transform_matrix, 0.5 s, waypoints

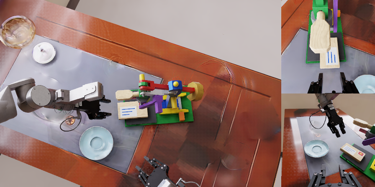R 233 -16 129, 37 86 -34, 93 -36 11, 30. L 368 166 86, 30 -64 -70, -91 -42 -1, 38. Camera 149 -37 1093, 29 11 -95, 35 -94 0
right matrix: 0.024 0.927 0.375 0.233 0.354 -0.358 0.864 -0.016 0.935 0.112 -0.337 0.129; gripper: 0.030
left matrix: 0.293 -0.906 0.304 0.368 -0.638 -0.422 -0.644 0.166 0.712 -0.005 -0.702 0.086; gripper: 0.038

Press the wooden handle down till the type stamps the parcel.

right matrix: 0.023 0.927 0.373 0.233 0.352 -0.357 0.865 -0.016 0.936 0.112 -0.335 0.129
left matrix: 0.303 -0.903 0.305 0.374 -0.641 -0.429 -0.636 0.170 0.705 -0.002 -0.709 0.185; gripper: 0.004
